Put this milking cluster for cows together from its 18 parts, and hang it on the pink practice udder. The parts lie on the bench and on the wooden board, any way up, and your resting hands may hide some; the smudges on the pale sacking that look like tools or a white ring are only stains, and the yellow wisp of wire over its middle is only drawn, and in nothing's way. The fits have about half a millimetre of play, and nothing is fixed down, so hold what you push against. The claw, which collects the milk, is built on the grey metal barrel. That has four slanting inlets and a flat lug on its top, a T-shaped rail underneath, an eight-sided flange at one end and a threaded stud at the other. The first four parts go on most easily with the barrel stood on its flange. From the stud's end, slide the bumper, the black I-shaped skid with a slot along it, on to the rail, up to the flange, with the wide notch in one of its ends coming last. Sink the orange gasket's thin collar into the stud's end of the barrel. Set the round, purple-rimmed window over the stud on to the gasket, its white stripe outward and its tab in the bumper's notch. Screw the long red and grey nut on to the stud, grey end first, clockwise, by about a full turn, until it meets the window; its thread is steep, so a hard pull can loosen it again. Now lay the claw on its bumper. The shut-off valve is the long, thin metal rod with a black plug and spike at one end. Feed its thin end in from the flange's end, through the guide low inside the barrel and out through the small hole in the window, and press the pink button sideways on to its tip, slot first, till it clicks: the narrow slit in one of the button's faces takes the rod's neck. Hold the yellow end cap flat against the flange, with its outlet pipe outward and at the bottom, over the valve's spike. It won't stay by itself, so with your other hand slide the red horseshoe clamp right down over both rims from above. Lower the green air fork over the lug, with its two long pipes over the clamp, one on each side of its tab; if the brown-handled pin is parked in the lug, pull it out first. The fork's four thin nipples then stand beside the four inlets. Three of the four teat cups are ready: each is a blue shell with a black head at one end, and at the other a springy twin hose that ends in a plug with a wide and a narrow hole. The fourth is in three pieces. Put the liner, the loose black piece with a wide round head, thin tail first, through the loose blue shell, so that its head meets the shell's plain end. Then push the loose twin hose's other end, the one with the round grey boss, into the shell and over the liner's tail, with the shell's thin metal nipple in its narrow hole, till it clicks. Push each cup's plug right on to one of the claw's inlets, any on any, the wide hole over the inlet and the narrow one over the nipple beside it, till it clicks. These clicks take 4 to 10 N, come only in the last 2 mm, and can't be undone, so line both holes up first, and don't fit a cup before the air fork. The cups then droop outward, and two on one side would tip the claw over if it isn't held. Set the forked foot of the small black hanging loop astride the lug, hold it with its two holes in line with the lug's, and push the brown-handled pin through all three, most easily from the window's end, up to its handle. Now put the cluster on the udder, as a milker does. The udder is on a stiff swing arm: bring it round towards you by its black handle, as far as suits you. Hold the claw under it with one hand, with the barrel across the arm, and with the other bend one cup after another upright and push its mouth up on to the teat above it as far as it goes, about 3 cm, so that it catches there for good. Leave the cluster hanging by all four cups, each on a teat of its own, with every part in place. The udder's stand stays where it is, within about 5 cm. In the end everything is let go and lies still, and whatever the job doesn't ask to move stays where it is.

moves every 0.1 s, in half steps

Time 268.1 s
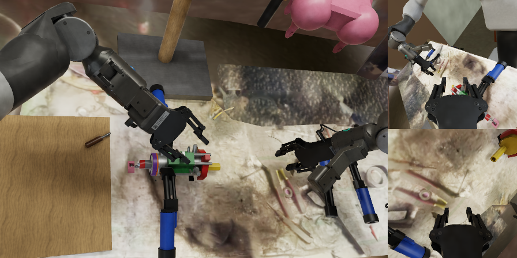C559 R606667327464593508422465552043e669597255 L536624306584536460446553434041e448570268

R597494518518462470500 L507452498472476457500
R598492519513462469500 L506452500472476457500e458564468
R604492519508462466500 L506450500472476454500e458568466
R592492519505466469500 L506446500471476453500
R580494518501472473500e496480516 L507450498472478454500
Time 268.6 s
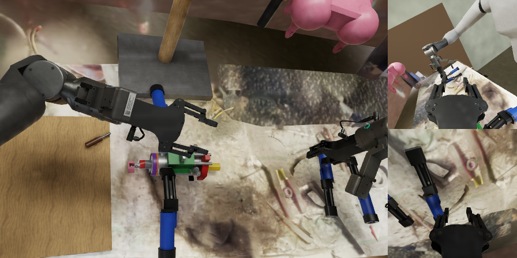C559 R630666331489599507402487518043e670594255 L538609307597490477484548414041e439583260

R563496513498478479500e496480518 L507458498475480460500
R554494513495484482500 L506464497478482465500e479552466
R536496509497490489500 L503470497482486472500e481550468
R519498507500496494500 L501476499485488478500
R510500504 L501486499491492486500
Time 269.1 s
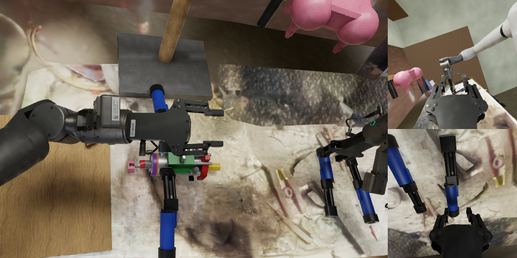C559 R639665332499600504400499507043e669592258 L539601307593463493507534406041e436592254

R506498503e502476504 L500492497494496492500
Re502476504 Le497520489
R507498501 Le497518492
hold
hold
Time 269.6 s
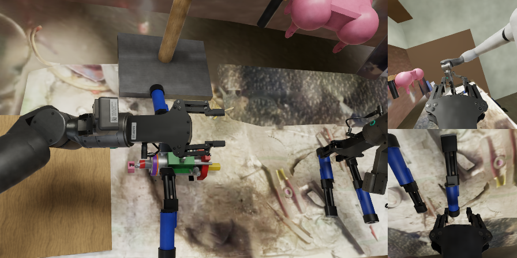C559 R640665332500600504400499507043e669589259 L539600306592460495509532406041e435594253

hold
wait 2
R502498480492494500500 L492522503497500509525
R502500458486490500500 L483542503495498517525
R504502432476488499500 L470568508494494527516
R505502414470488499500 L463584509491494533500e479500466
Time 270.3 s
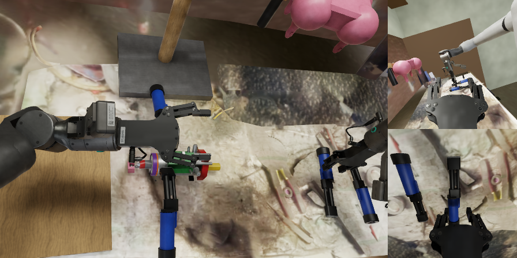C559 R640666322499600491400499501043e670586258 L535611307596474498506530405065e433593250

R507502415470492496500 L456600511490492540500e478500462
R509500415470496496500 L451606514490488543500
R508500431476500496500 L448608514491486544500
R507500446482502496500 L449610512492484545500
R502500466489502497500 L451608511492484545500
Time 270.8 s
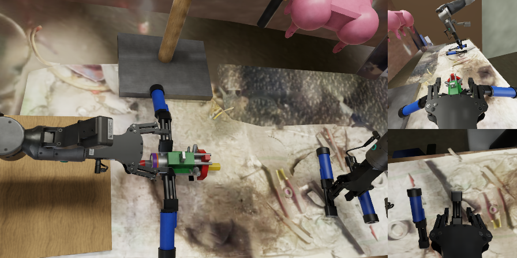C559 R641666305501596471400501499043e670576258 L525636310599510509506525403065e428590243

R501500482493500499500 L452606507495484545500
R500500492 L456594508498486540500
L462582505499488533500e492504479
Re495478509 L472564503501490525500e494508483
Re493474510 L479548502500490520500
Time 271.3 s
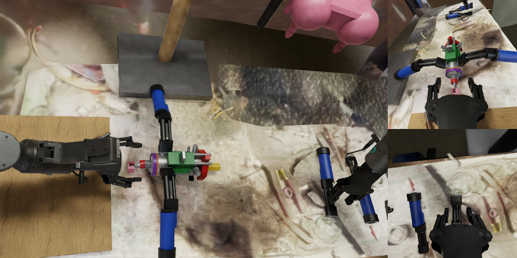C559 R641666302501595468400501500043e669573259 L514661312587544521510526404065e426589238

R503496503 L487530502500494514500
L493518499500498508500
L497508500
hold
hold
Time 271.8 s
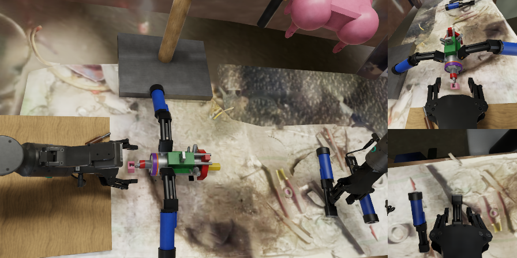C559 R641666303502595468400501499043e669571259 L512664312585548523510527404065e426589237

hold
L506504503
L514508505
L526512508
L531516508
L533518506
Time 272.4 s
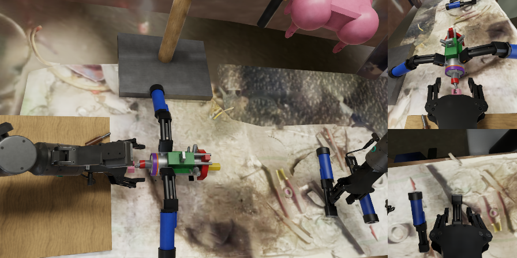C559 R641666303501595468400501499043e669571260 L517666314585548523510527404065e427591240

L530518506501502499500
L526516505
L521514504
L514508503
L507506501
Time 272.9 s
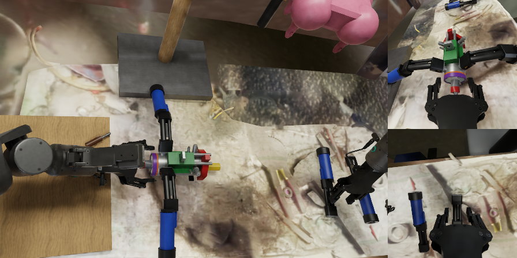C559 R641666303501595468400501499043e669571260 L522669315585547523510528404065e429593244

L503504500
hold
hold
hold
L501502499499500501460
L500500500499500501460
